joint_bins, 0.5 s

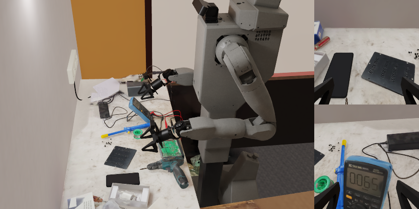R joints 30 -8 0 130 -13 -40 4, 430 -190 172, 85 22 -48, 16 -97 -16, 75. L joints -30 3 2 -125 4 27 0, 450 240 159, 93 -1 -37, -1 -100 0, 89. Camera 525 1582 1316, -9 -82 -56, -99 11 0

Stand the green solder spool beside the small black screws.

102 86 160 127 138 95 150 211 128 128 128 128 128 128 128 253
